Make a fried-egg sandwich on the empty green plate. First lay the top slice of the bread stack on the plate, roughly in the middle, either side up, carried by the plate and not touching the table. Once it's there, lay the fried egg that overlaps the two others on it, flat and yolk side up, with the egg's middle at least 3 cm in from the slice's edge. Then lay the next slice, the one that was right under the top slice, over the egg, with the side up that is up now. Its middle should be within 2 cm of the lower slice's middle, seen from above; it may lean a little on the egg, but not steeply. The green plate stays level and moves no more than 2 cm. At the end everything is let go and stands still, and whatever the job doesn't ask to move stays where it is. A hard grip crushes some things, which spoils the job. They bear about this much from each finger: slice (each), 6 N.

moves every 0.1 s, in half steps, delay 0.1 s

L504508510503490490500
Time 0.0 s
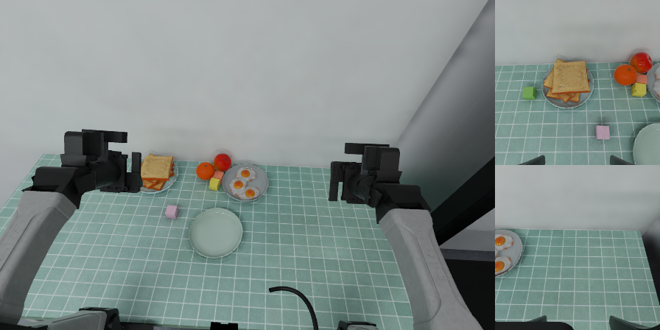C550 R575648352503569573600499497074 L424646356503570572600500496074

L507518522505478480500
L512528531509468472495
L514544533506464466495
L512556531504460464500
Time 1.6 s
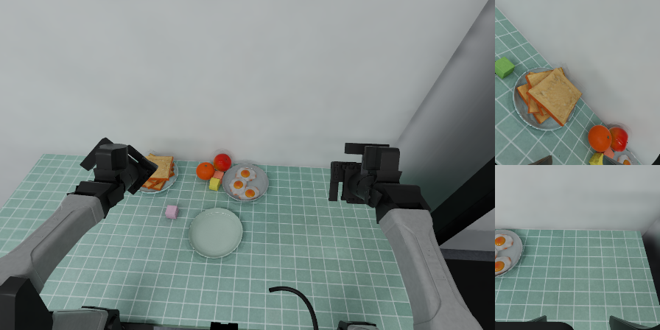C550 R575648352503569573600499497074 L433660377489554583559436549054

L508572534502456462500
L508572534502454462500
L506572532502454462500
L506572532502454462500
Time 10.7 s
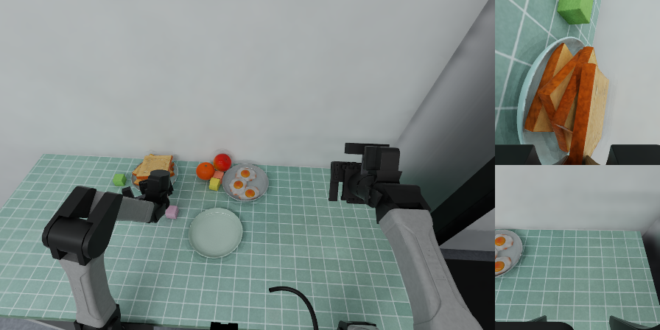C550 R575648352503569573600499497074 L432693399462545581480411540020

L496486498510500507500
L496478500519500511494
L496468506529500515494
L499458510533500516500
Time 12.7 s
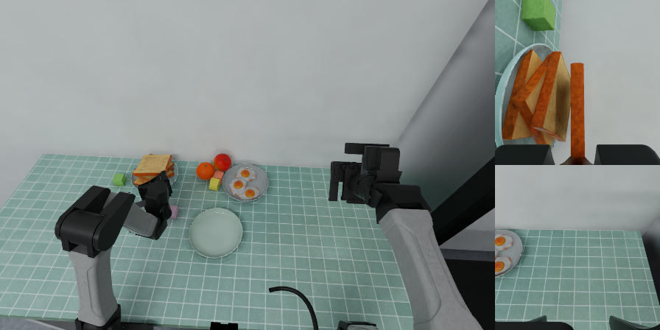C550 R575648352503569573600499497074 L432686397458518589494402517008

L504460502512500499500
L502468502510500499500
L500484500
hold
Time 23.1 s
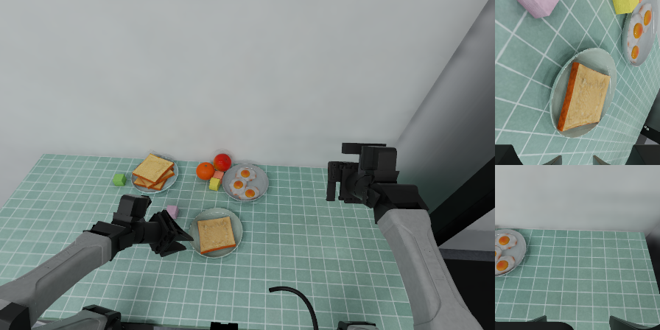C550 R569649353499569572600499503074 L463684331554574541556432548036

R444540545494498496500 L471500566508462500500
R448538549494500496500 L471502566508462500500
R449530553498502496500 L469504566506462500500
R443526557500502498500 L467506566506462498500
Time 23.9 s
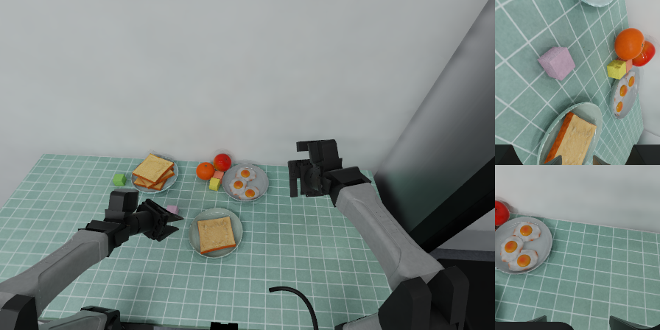C550 R547662365494576565599497512074 L454684347536572560537430561036

R433530559500500496500 L463504570506460498500
R433532557500500496500 L464502574508458498500
R431534556500498496500 L462500574508458498505
R433536555498498498500 L464500574508458498505
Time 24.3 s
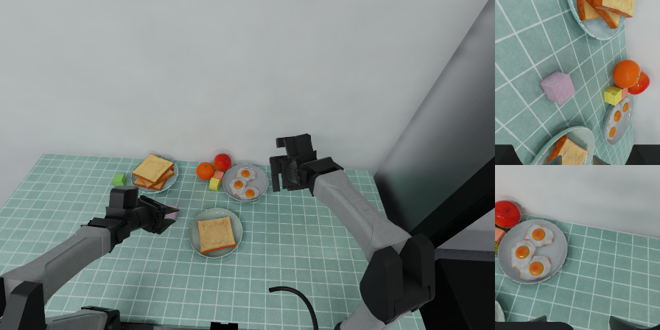C550 R536667372492577563599496517074 L450684355525571566525429566039

R435536555498498498500 L462500572508458498500
R433538555498498496500 L462500572508458498500
R431540552496498496500 L459500570508458498500
R430544548496498496500 L459500570508458500500
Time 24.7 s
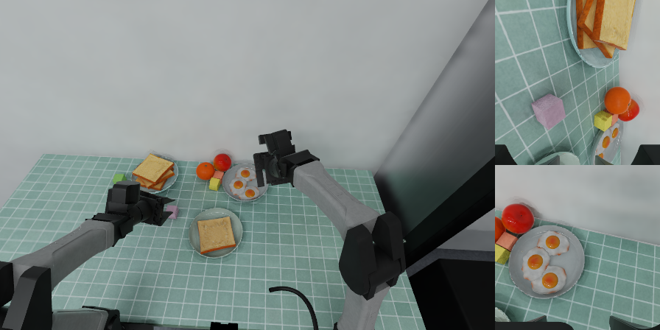C550 R526671380490577563598497520074 L446684362514570570515428568041

R434548543492498494500 L459502570508458500500
R438554537490498493500 L459502570508456498500
R440556535488496491500 L461504566508458498500
R443566527486498491500 L459504566508456498500
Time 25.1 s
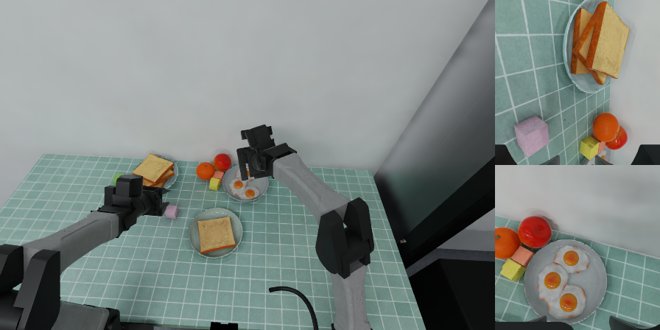C550 R513675388486577562597497525074 L440684371500568573502427568041

R447572523486498491500 L459504566508456498500
R457574516486500491500 L463506564508460498500
R468574510486502491500 L465506562508460498500
R480568503488502491500 L467508556506462498500
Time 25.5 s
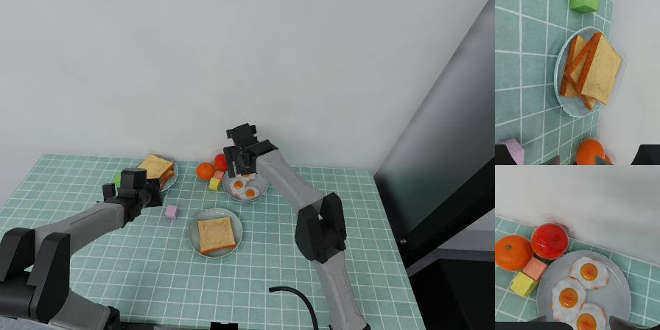C550 R503681394485578560596497528074 L435683380486566573489425566041

R490562499490504491500 L470508550506466500500
R494554498492504490500 L474510541504470500500
R496544498492504492500 L483516525502478500500
R500538496494504492500 L489520519500482500500
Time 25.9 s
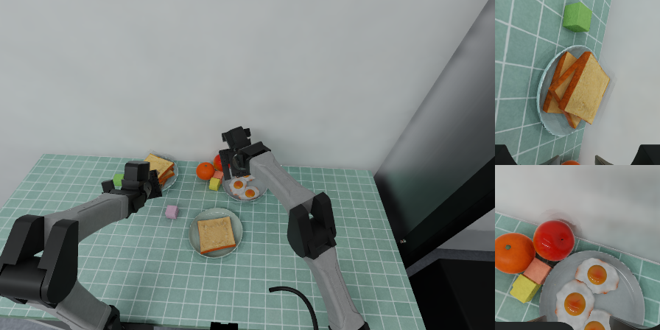C550 R501686395485579559596497528074 L430681387475563573479423560041

R504534492494504492500 L493524514498486500500
R505534490492504492500 L493526518498486500500
R506534492492504492500 L495526518496486498500
R506534492492504492500 L495526516496486498500
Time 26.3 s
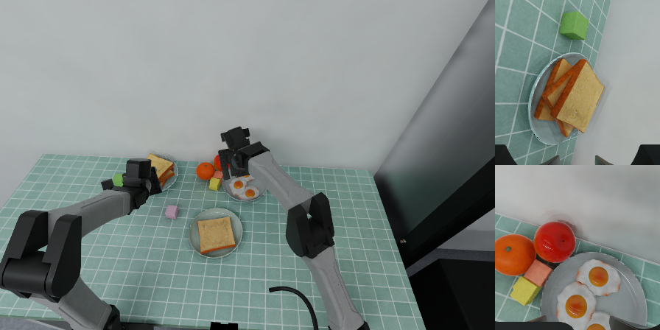C550 R501687395486580559596496527074 L428681390471562573475422557041

R506530492494504492500 L495528514496486500500
R506524492494502494500 L498532506494490500500
R504510496 L502538498490494501500
L506538496490498501500
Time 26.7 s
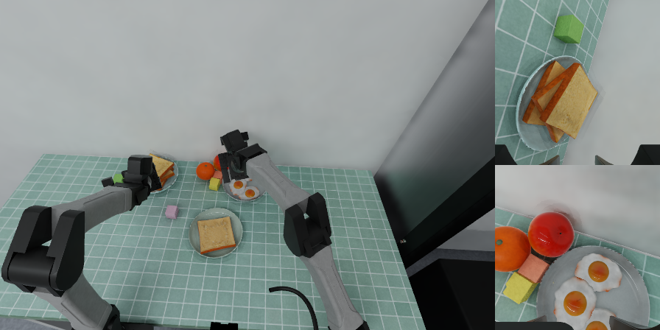C550 R501690394489582556596494526074 L427680392468561572472421554041

L508536494490498501500
R500496504 L508536494490498501500
R500496504 L508536494490498501500
R500496502 L508534494490500501500
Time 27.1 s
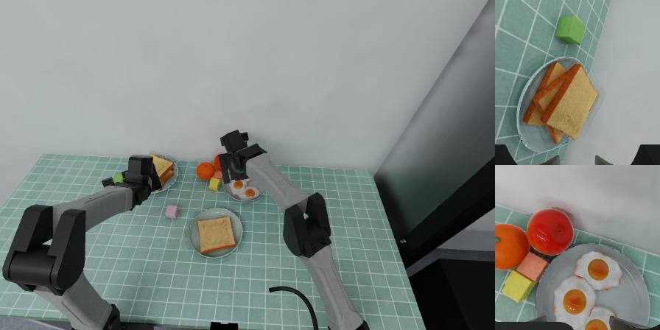C550 R501690394490582556596494526074 L427682392467562571472422555041

L504522494494500500500
L502508498
hold
hold
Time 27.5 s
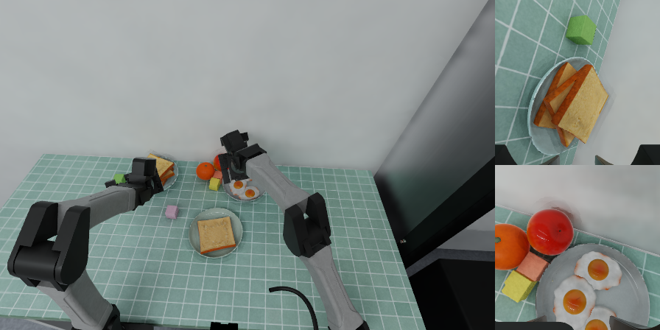C550 R501690394489582556596494526074 L427684391467564569472423558041

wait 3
R496512506
R495524510502502502500
R495532514
R493540516502504500500
R497542510
R496540508
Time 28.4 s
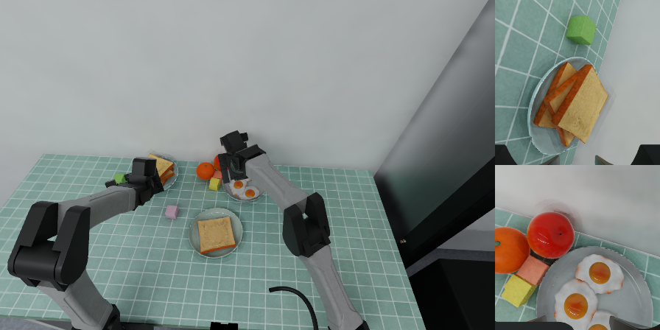C550 R501693395490582557597494526074 L427684391467564569472423558041

R497530512
R497526514502504502500
R497528514
R495530514
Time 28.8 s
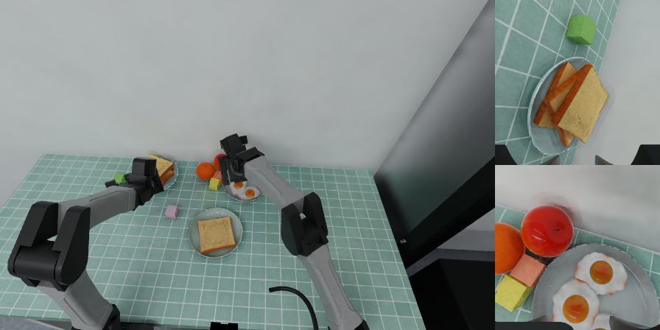C550 R501696395490582556597494525074 L427684391467564569472423558041

R495524512
R495516512
R495508512
R495506510
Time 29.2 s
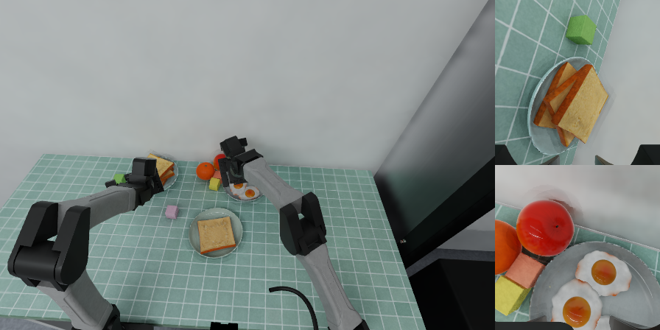C550 R500698396491583556597494525074 L427684391467564569472423558041

R495506510
R495506510
R496506508
R498504506
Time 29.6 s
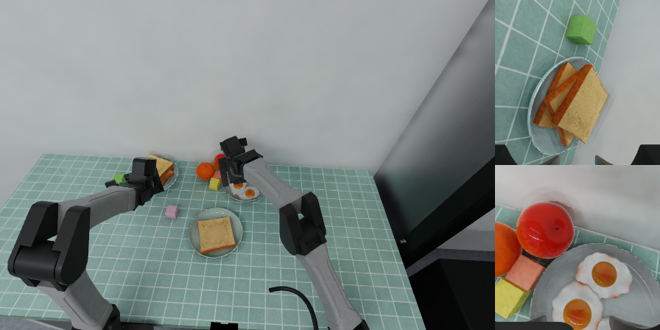C550 R500699396491582556597495524074 L427684391467564569472423558041

R498500504
hold
hold
hold
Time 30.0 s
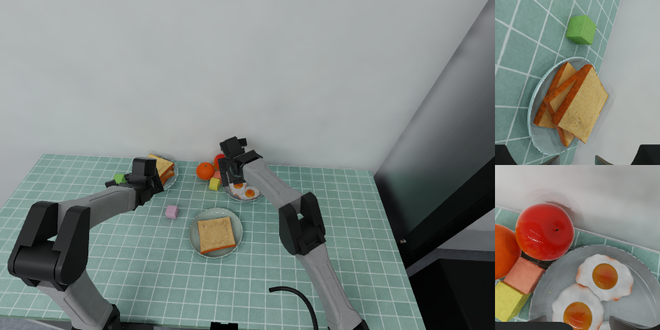C550 R500699397490581557597495524074 L427684391467564569472423557041

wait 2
R502506500
R502512500
R502514498
R502522496
R504530494
R505534490
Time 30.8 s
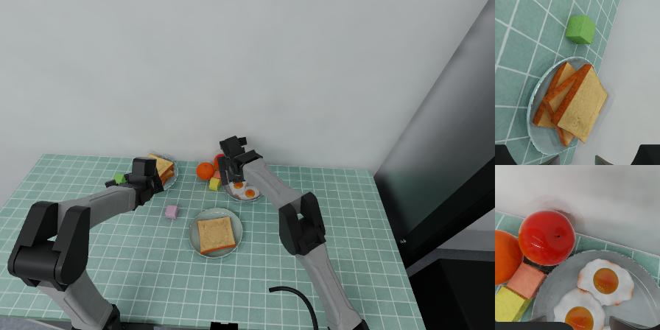C550 R499699399489580559597496524074 L427684392467564570472423557041

R507540488494500496500
R509542486494500496500
R509540486494500496500
R509540486494500496500
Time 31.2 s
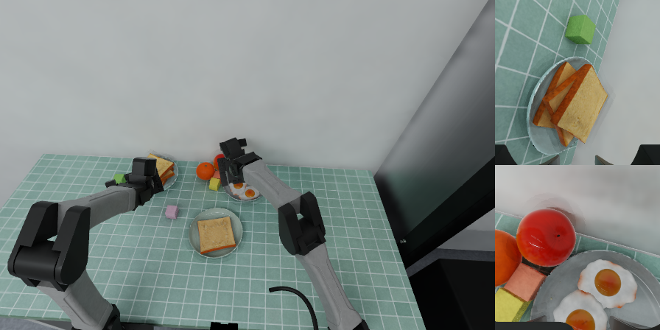C550 R499702398490580559597495524074 L427684392467564570472423557041

R505534488496500496500
R505528490
R507526488494500496500
R509524488494500496500
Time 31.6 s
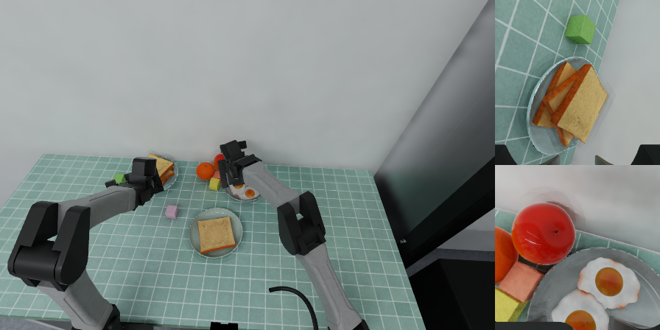C550 R499703399489580560597495523074 L427684392467564570472423557041

R509526486494500496500
R507524486494500496500
R507524486494500496500
R507520488494500496500
R500500500500500500500
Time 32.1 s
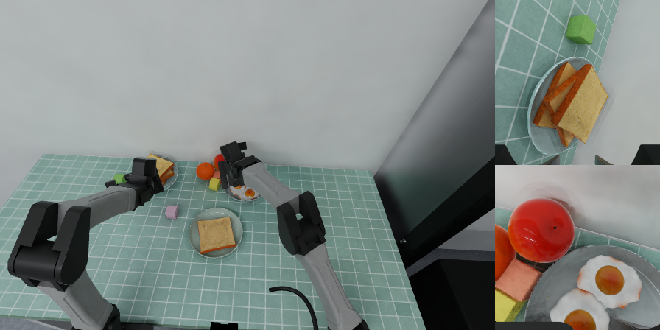C550 R499704398490580559597495523074 L427684391467564569472423557041

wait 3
R500500500500500500495
R500500500500500500495
R500500500500500500495
R500500500500500500495
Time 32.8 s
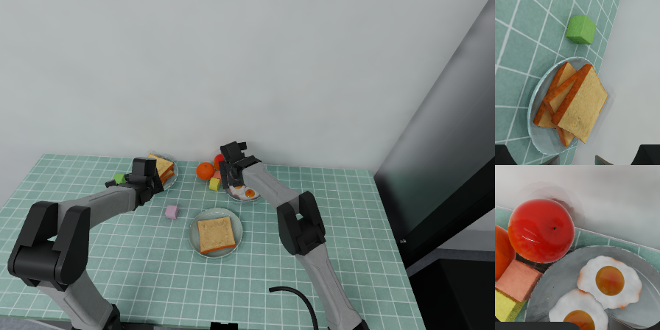C550 R499704398490580559597495523069 L427684391467564569472423557041

R500500500500500500495
R500500500500500500495
R500492498502500500508
R500484498506500502500
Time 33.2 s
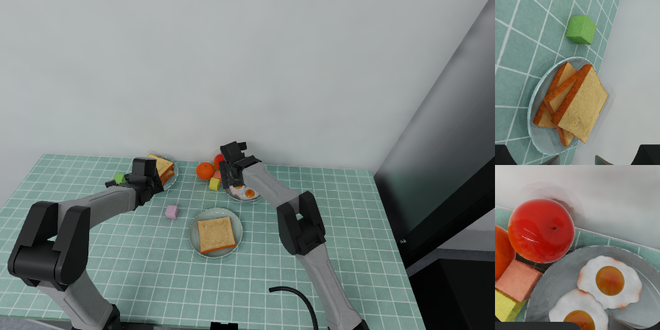C550 R499704398490580559597495523069 L427684391467564569472423557041

R502464496510500501500
R504444494514500503500
R505420490516500503500
R505398488516500503500
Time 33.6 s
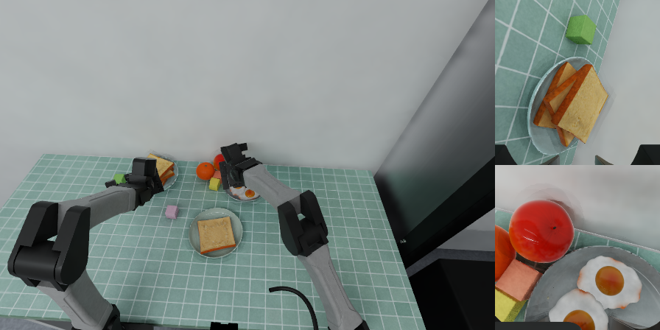C550 R500704397490578562597495522069 L427684391467564569472423557041

R500398496516500503500
R492400506516498505500
R490412506516498505500
R492422504514498505500
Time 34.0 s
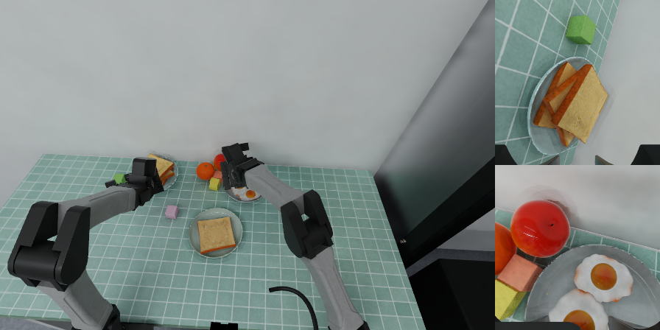C550 R501701396491577563597494522069 L427684391467564569472423557041

R492422504512498505500
R490422504512498505500
R490424506512498505500
R492438506510498505500
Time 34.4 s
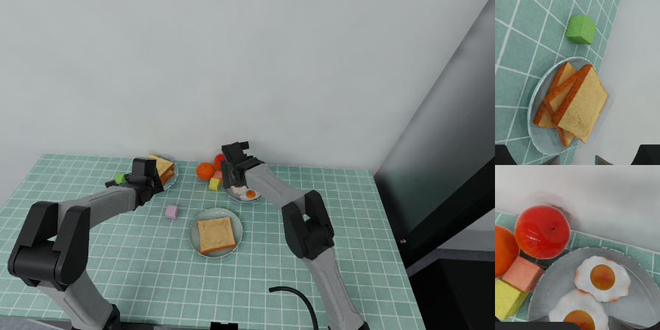C550 R500696396490575565597495522069 L427684391467564569472423557041

R496462504506498502500
R500488504
R502506502
R502512500
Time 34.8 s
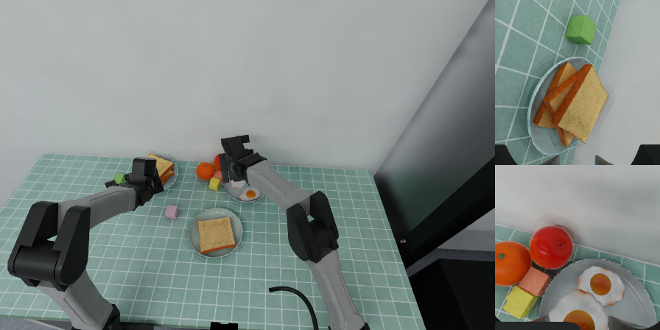C550 R500690397488573568597496522069 L427684391467564569472423557041

R502514500
R502514500
R502514500
R502516500
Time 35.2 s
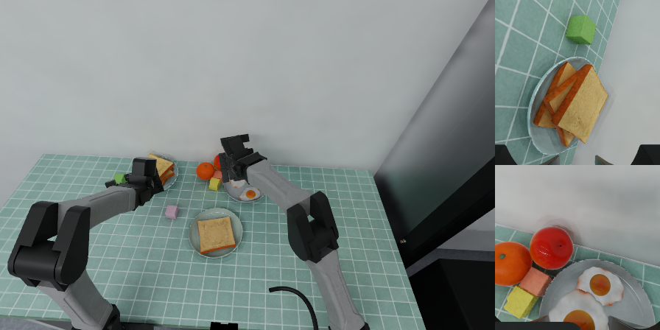C550 R500689397488573568597495523069 L427684391467564569472423557041

R502516500
R502516500
R502516500
R502516500
R502516500
R500514500
R500510498
hold
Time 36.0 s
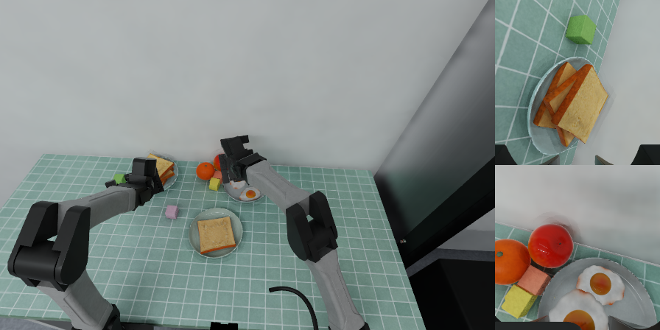C550 R500691397489574567597495523069 L427684391467564569472423557041

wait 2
R491496476500498502500
R482496455498494500500
R474494427496492500500
R461472412498490502500
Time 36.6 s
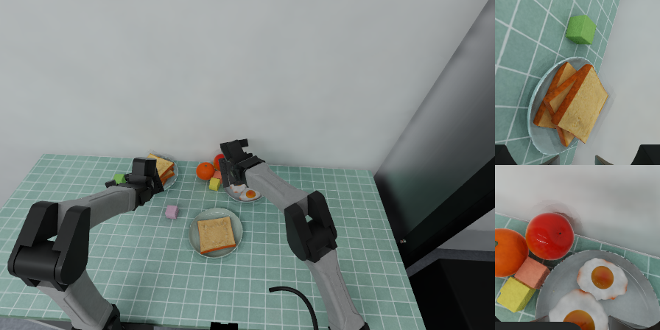C550 R500698391490578562597492525069 L427684391467564569472423557041

R456442418504490508500
R454428424509490512500
R458438422507492514500
R462452426505494512500
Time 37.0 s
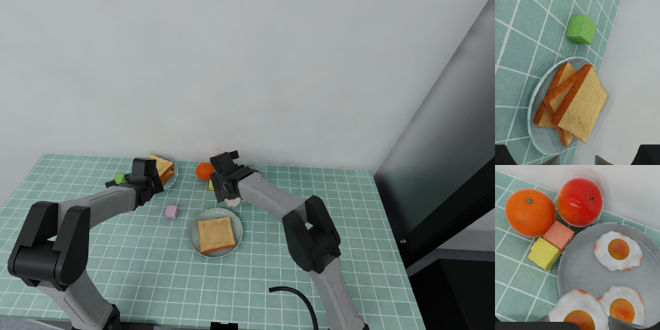C550 R494695377487579559594491533069 L427684391467564569472423557041

R462458424503496512500
R462458422503496512500
R466458424503496512500
R466456422503496512500
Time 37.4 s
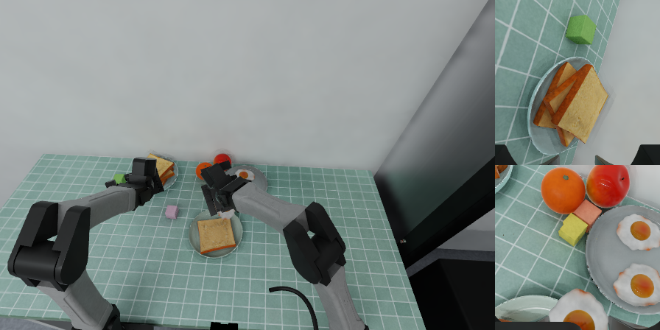C550 R488695363483581556591492540069 L427684391467564569472423557041

R468460426503498510500
R472464429503498510500
R483468449503500510500
R492484462498502508500
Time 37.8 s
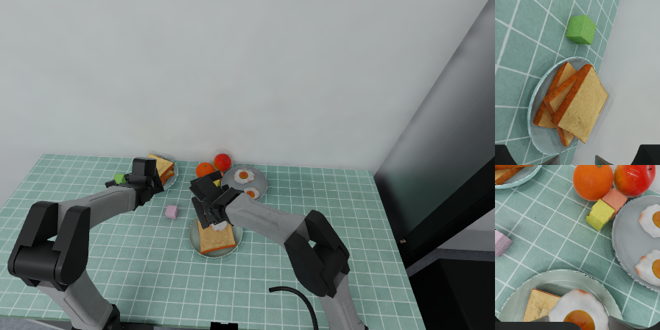C550 R483694353480582554589493544069 L427684391467564569472423557041

R497494476498504508500
R499502480496506508500
R499508478496504508500
R495504482496504508500
